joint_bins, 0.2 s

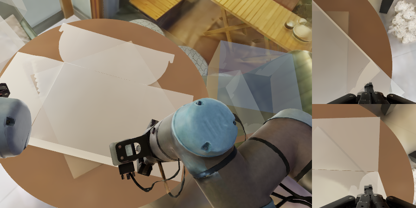R joints 106 -109 129 -122 -87 -39, 330 -57 202, 20 12 -97, -82 57 -10, 0. L joints 71 -86 107 -116 -92 -30, 534 246 206, 10 -7 -99, -18 98 -8, 0. Camera 217 52 751, 36 -31 -88, -36 -91 18

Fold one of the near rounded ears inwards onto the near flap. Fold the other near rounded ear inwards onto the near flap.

131 134 124 126 127 131 0 124 126 130 128 128 124 0
